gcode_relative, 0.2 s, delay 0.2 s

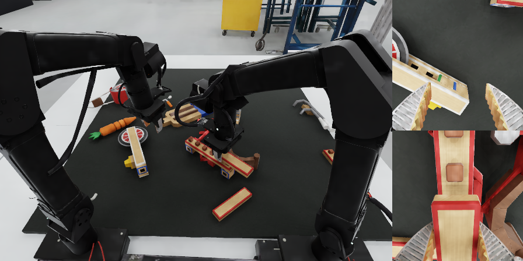R 241 -60 99, 8 -5 -100, 75 -66 10, 31. L 292 157 163, 14 -9 -99, -56 -83 -1, 48. Camera -195 -3 566, 75 4 -66, 4 -100 -1

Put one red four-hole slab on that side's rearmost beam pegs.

T1 G91 G1 X-0.5 Y-0.6 Z-3.6 A-0.5 B0.5 C0.0 S0.0
